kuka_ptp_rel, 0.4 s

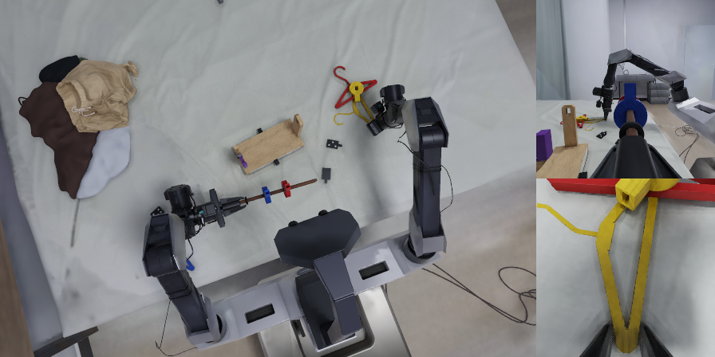R joints -15 133 -77 7 8 -28, 407 -424 14, 16 4 -99, 27 -96 1, 21. L joints -8 113 -39 -27 -79 65, 285 128 218, -6 -99 -14, -100 6 1, 20. Camera 173 82 1302, 14 -5 -99, -34 -94 0

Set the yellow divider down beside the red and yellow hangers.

R: PTP_REL {A1 2.34, A2 6.79, A3 -20.54, A4 15.38, A5 1.56, A6 -14.23}
R: GRIP(0.0)
L: PTP_REL {A1 0.00, A2 -0.07, A3 0.02, A4 -0.10, A5 0.03, A6 0.05}
L: GRIP(0.0)
